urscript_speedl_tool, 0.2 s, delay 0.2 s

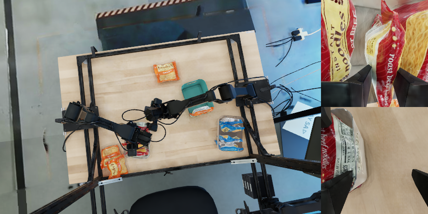R -63 1367 150, -54 84 -5, 16 16 97, 80. L -148 1369 5, -2 96 -27, 4 -27 -96, 24. Camera 1448, 0 99 15, 100 0 0

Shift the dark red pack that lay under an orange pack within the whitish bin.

speedl(in_tool([0.000, 0.000, 0.000, 0.00, 0.00, 0.00]), a=5) # right
rq_move(0) # right
speedl(in_tool([-0.012, -0.002, -0.004, 0.02, 0.07, -0.04]), a=5) # left
rq_move(255) # left
